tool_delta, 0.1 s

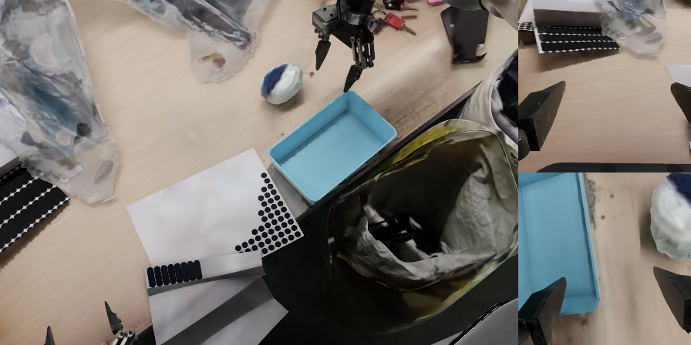R 138 869 588, -22 89 -40, -60 20 78, 78. L -277 853 142, -40 30 86, 91 1 42, 88. Camera 961, 0 91 41, 100 0 0

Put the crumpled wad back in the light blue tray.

R507521484495501498504
